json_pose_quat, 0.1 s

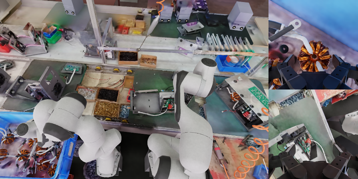R 279 -331 370, -1 -2 -100, -87 49 0, 85. L 130 672 56, 24 13 -96, 50 -87 1, 85. Camera -193 14 1195, 54 0 -84, 2 -100 1
{"right": {"position": [0.279, -0.331, 0.370], "rotation": [0.008, 0.504, -0.863, 0.005], "gripper": 0.085}, "left": {"position": [0.130, 0.672, 0.056], "rotation": [0.032, -0.957, -0.255, -0.132], "gripper": 0.085}}

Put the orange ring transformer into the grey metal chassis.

{"left": {"position": [0.132, 0.673, 0.042], "rotation": [0.030, -0.958, -0.255, -0.127]}}
